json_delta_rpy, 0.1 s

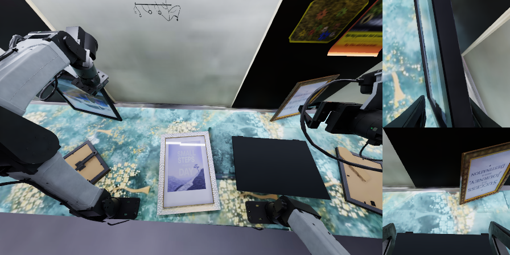R 274 -359 288, 81 -1 -59, -2 -100 -2, 98. L 443 427 189, 26 48 -84, 92 -39 7, 40. Camera 64 1 553, 48 2 -88, 2 -100 -1

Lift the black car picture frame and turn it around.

{"left": {"position": {"x": -3.0, "y": 0.9, "z": 0.3}, "rotation": {"roll": 0.2, "pitch": 0.5, "yaw": 0.9}, "grip": 0.26}}
